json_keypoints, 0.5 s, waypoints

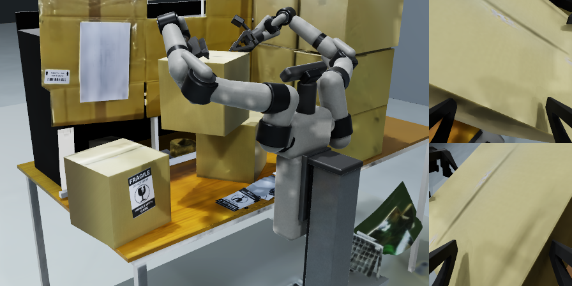R 443 -104 554, 18 89 -42, 81 -37 -45, 90. L 386 115 552, 34 -75 -57, -64 -63 44, 90. Camera -981 1166 885, 72 -60 -34, -64 -77 0
{"right": {"points": [421.8, -210.6, 604.2, 398.1, -83.2, 579.0, 487.5, -123.9, 529.5]}, "left": {"points": [344.5, 204.7, 619.5, 350.7, 80.4, 576.0, 420.7, 149.3, 527.2]}}

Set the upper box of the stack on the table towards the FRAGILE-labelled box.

{"right": {"points": [412.2, -135.0, 518.8, 383.2, -14.1, 475.2, 464.6, -63.0, 421.7]}, "left": {"points": [340.5, 243.5, 521.2, 348.5, 121.4, 472.0, 410.7, 195.1, 420.6]}}
